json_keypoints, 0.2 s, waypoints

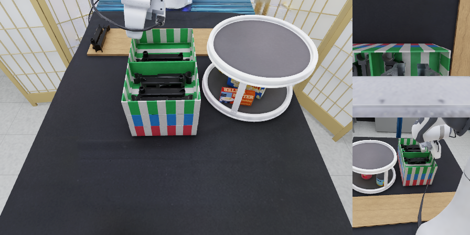R 564 -73 209, 1 -18 -98, -100 -6 0, 22. Camera 1133 71 566, -59 -3 -81, -5 100 0
{"arm": {"points": [563.1, -52.0, 326.9, 585.3, -71.9, 208.8, 543.3, -74.6, 208.8]}}

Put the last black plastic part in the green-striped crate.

{"arm": {"points": [469.0, -126.8, 313.5, 481.0, -152.2, 195.3, 444.8, -141.0, 195.3]}}
